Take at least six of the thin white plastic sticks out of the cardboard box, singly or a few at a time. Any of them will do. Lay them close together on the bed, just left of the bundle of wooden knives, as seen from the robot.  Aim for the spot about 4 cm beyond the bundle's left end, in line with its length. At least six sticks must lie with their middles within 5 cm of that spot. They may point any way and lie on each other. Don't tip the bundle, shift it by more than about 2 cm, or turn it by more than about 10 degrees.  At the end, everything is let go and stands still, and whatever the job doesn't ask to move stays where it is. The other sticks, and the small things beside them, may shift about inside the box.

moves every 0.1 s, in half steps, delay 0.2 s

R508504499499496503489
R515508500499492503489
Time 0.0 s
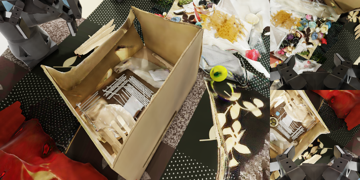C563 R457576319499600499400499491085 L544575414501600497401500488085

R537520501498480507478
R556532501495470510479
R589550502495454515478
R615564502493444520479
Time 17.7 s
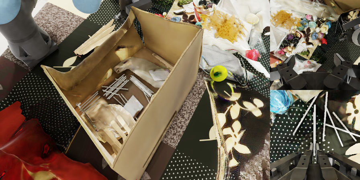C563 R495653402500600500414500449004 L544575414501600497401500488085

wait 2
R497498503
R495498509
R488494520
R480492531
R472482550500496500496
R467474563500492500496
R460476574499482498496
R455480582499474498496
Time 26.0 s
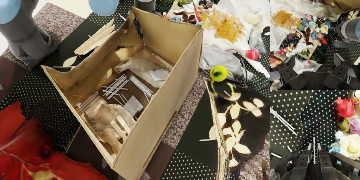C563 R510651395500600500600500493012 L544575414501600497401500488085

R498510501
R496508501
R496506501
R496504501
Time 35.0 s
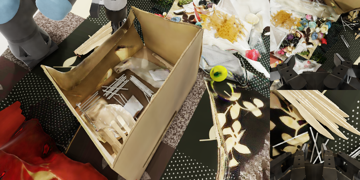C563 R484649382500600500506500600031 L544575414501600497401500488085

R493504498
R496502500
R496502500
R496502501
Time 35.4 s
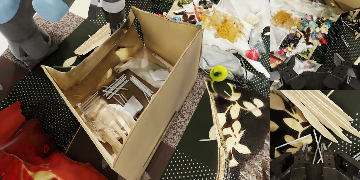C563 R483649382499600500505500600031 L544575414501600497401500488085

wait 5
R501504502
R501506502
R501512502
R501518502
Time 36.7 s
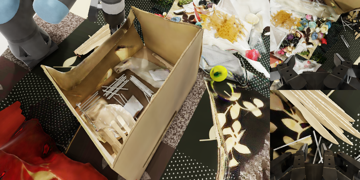C563 R483652382500600500505500600031 L544575414501600497401500488085

R498506501
R498504501
hold
hold
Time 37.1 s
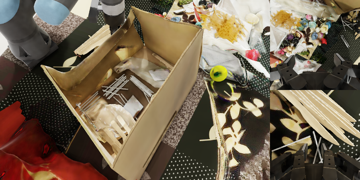C563 R483652382500600500505500600031 L544575414501600497401500488085

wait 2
R500500500500500500469
R500500500500500500469
R500500500499500498469
hold
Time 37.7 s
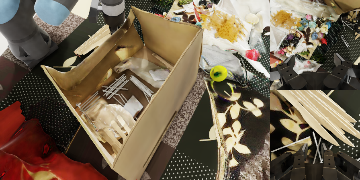C563 R482653382499600500505500600030 L544575414501600497401500488085

R500500500500500500483
hold
hold
hold
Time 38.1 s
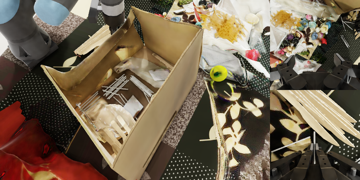C563 R482653382500600500505500600003 L544575414501600497401500488085

hold
hold
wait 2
R504492500
R507486502
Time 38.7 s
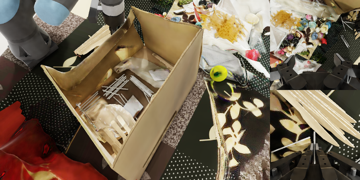C563 R482653382499600500505500600003 L544575414501600497401500488085

R518476512
R528470523
R548472546499510498497
R567478566499520498497
R572484585499546498497
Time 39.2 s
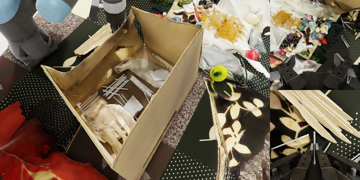C563 R484650384499600500505500600003 L544575414501600497401500488085

R571490599500568500497
R546496606500588500497
R522500610500600500497
R489504608500602500497
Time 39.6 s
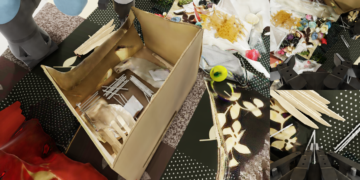C563 R493648394500600500525500597003 L544575414501600497401500488085

R463506603500602500497
R451506588500584500497
R446506577500566500497
R454504557500544500497
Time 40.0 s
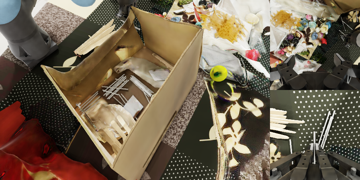C563 R492649407499600500562500578003 L544575414501600497401500488085

R463504542500526500497
R476502527500514500497
R484502515500506500497
R492500507
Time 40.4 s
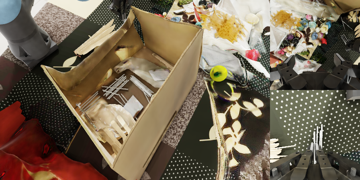C563 R486649413499600500575501566003 L544575414501600497401500488085

R495500504
hold
hold
hold
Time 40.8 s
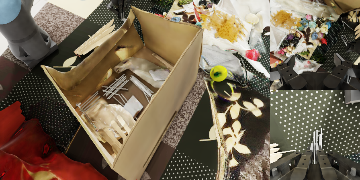C563 R485649414499600500576501565003 L544575414501600497401500488085

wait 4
R502506499
R502512499
R500516500
R500520500
R500516500
R500512500
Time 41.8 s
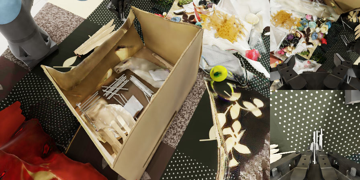C563 R486650414500600500576500565003 L544575414501600497401500488085

R499508498
R497506499
R497504499
hold
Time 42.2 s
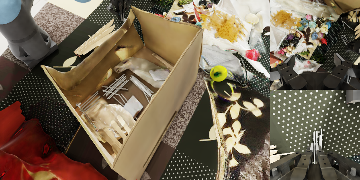C563 R486651414500600500576500565003 L544575414501600497401500488085

hold
hold
R500500500500500500514
R500500500500500500509
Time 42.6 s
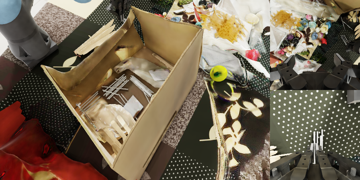C563 R485652414499600500576500565003 L544575414501600497401500488085

R502500499500500500509
R502500499500500500509
hold
hold
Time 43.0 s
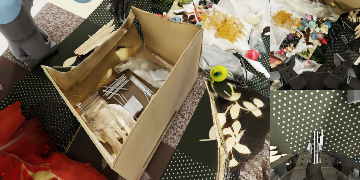C563 R485652414499600500576501565012 L544575414501600497401500488085

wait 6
R500492500
R499484498
R505466485
R511452472
R525456438499498498525
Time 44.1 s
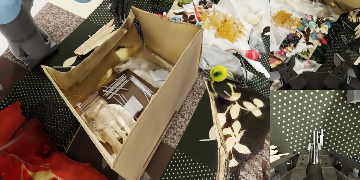C563 R485651414499600500576501565012 L544575414501600497401500488085

R539464407499496498525
R545482386499496498525
R546500372499494498525
R539514381500494500512
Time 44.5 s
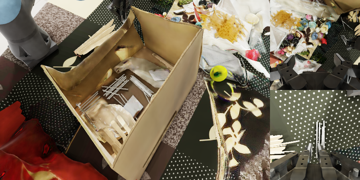C563 R489646406499600500575500566025 L544575414501600497401500488085

R531524393
R522524418
R513522441
R507516463
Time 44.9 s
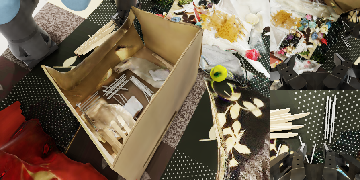C563 R493648392499600500574500567037 L544575414501600497401500488085

R503512480
R500508489
R498504494
R497504497
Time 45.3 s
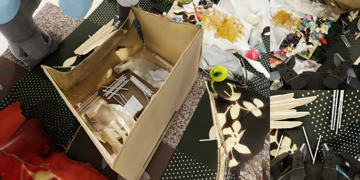C563 R495650388500600500574500568037 L544575414501600497401500488085

R497502499
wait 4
R498502501
R498504501
R500510500
R500516500
R500516500
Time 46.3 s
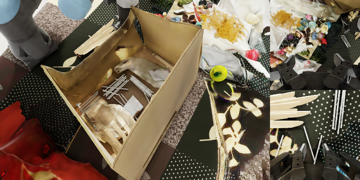C563 R494650388499600500574500568037 L544575414501600497401500488085

R500516500
R500512500
R500508500
R500504500
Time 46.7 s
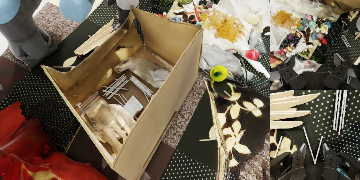C563 R494652388499600500574500568037 L544575414501600497401500488085

hold
hold
hold
R502500499500500500463
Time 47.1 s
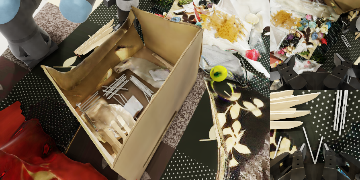C563 R494653388499600500574500568037 L544575414501600497401500488085

R500500500500500500463
R500500500500500500463
hold
R502500499500500500476
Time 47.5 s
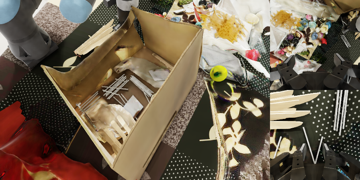C563 R494653388499600500574500568023 L544575414501600497401500488085

R502500499500500500490
R502500499500500500495
R500500500500500500495
R500500500500500500495
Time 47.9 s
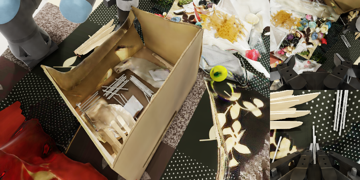C563 R494653388499600500574500568005 L544575414501600497401500488085

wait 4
R500494504
R498488507
R495478526
R493470542
R485470570499502498496
R479472594
